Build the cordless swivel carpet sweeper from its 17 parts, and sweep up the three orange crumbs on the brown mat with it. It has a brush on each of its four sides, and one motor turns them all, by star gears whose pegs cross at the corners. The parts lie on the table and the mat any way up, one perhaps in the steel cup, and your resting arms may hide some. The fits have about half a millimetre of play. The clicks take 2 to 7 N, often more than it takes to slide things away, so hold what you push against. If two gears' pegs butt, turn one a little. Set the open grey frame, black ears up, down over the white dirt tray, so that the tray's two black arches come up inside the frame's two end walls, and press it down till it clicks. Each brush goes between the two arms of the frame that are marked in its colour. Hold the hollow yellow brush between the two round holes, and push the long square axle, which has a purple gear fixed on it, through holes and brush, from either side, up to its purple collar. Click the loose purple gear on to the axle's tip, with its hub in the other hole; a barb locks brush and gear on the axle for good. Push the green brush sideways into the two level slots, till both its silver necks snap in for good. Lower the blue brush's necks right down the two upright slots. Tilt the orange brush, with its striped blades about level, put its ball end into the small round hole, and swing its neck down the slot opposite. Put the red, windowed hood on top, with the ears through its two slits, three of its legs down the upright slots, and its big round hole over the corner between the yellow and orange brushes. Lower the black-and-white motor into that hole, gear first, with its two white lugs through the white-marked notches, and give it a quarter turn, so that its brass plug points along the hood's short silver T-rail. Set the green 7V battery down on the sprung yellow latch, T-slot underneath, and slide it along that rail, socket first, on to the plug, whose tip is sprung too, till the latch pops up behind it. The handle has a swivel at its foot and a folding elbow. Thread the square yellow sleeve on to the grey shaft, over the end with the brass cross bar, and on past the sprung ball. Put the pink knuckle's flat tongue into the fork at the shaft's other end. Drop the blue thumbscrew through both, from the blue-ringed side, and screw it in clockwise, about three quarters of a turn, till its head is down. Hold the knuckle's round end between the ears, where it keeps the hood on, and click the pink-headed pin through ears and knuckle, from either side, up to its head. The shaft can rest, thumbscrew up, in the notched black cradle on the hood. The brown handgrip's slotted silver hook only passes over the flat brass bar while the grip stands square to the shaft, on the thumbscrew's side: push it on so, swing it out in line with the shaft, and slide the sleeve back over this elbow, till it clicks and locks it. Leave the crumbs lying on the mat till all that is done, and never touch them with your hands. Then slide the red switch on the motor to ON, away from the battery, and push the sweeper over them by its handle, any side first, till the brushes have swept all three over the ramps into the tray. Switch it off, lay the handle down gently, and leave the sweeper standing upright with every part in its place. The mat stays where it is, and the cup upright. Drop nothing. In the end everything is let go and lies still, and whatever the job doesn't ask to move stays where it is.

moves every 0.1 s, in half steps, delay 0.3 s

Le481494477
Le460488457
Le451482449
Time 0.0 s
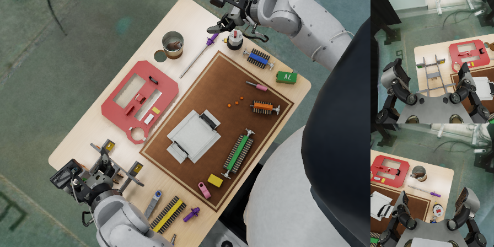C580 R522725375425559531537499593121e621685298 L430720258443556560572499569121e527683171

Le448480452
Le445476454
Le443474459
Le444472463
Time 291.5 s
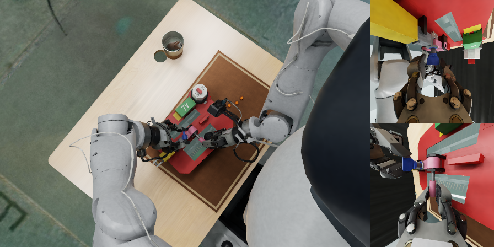C580 R517758279418556486545577546015e579663337 L502747280572569508487503599030e474646227

R500500500500500500506 L500502500500500500515
L500502500500500500513
hold
hold
hold
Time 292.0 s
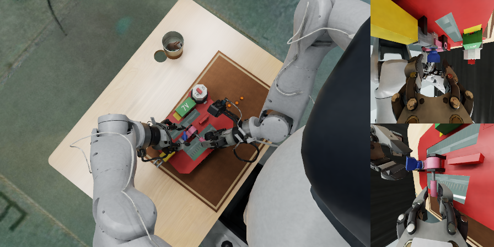C580 R517758279418556486545577546022e579663337 L502747280572569508487503599042e474646227

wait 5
L500500500497498515500
L499500498497496531500
L501486504495488525500
L502486506491478518500
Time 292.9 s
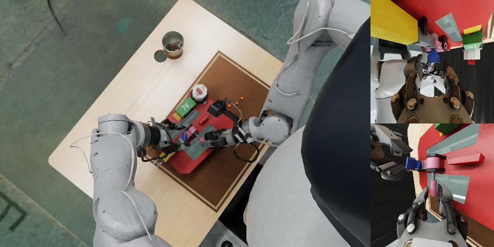C580 R517758279418556486545577546021e579663337 L502748280570571507487503599043e474645227

L503492503489472514500
L503492500489468512500e483474488
L500494503489466512500e487474493
L497498497486468511500
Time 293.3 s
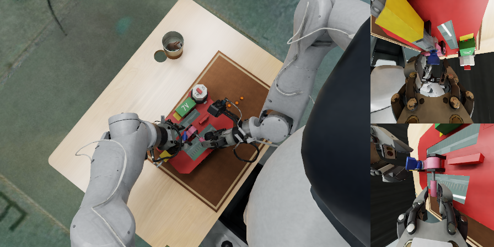C580 R517758279418556486545577546021e579663337 L502748280555583510474506596043e467638222

L499498498488468510500
L501496502488468510500
L501496502489468512500
L501496502489468512500
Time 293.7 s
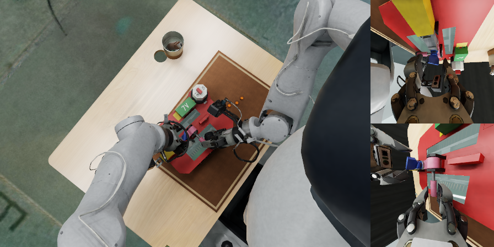C580 R517758279418556486545577546021e579663337 L502748280544589514450511586043e464635220

L503496500486468511500
L501496502486466511500
L505498503488468510500e500528482
L506500501488468510500e504538476
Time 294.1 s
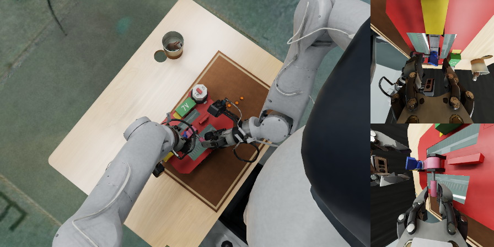C580 R517758279418556486545577546021e579663337 L502748281534593516432512573043e463634219

L508502501489464509500
L508502501489466509500
L508502501488468510500e513536494
L508502501488468510500e518544493
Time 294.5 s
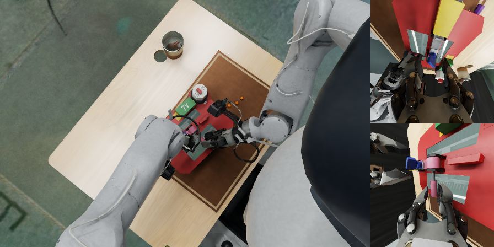C580 R517758279418556486545577546021e579663337 L502749281519597513414511549043e464638217

L511502501489466509500
L507502502488466510500
L507502502488468510500e526538507
L504502502488468510500e530544502
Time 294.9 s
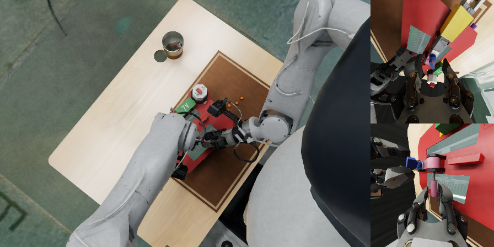C580 R517758279418556486545577546021e579663337 L502750282508599507403506525043e467645216

R500500500500500500495 L508504501493480503495
R500500500500500500495 L508500504499494498495
R500500500500500500491 L501498502500498500491
R500500500500500500492 L498498501500500500491
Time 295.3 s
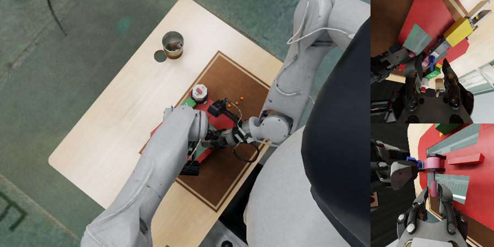C580 R517758279418556486545577546020e579663337 L502751282499600499400499503043e471651218

R500500500500500500493 L500498500500500500491
R500500500500500500495 L500498500500500500491
R500500500500500500495 L500498500500500500491
R500500500500500500506 L500500500500500500491
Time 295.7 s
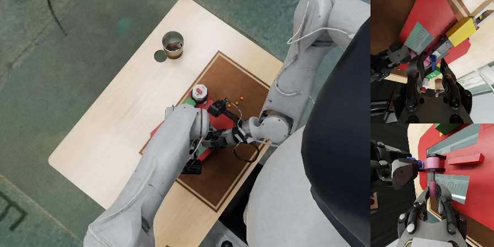C580 R517758279418556486545577546015e579663337 L503751282499600499400499501032e472651218

L500500500500500500491
L500500500500500500491
L500498500500500500492
L500498500500500500493
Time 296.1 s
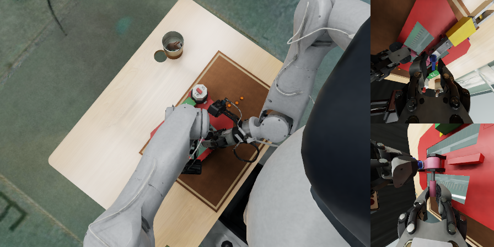C580 R517758279418556486545577546015e579663337 L503751282499600499400499501021e472651218

L500500500500500500495
L500500500500500500495
L500500500500500500495
L500500500500500500495
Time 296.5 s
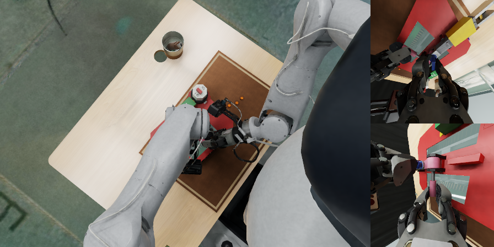C580 R517758279418556486545577546015e579663337 L503751282499600499400499501008e472651218

L500500500500500500495
L500500500500500500506
hold
hold
hold
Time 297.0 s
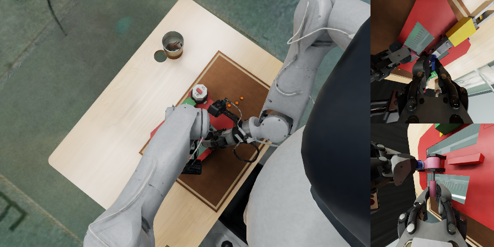C580 R517758279418556486545577546015e579663337 L503751282499600499400499501007e472651218

R497500503
R495500507
R493500508
R490498510 L502500499e509524482
R490498510 Le509528480
R490498513 L505500496
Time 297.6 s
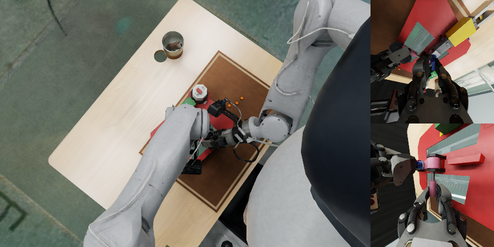C580 R517758279419556486545577546015e579663338 L503751282499600499400499501007e472652218

R490498513
R490498513501502502500 L502500499499500498500
R492498512
R490498513 Le504510492
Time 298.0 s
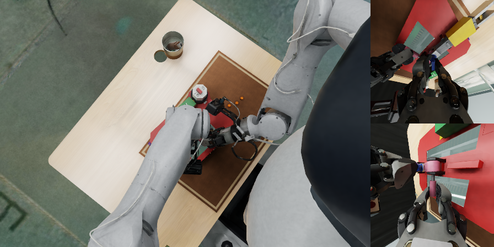C580 R515758280419556486545577546015e579663338 L503751282498600499400498501007e473655216

R489498514 L503500497e505512491
R489498514 L503500497
R490498513 L503500497
R490498513 L503500497
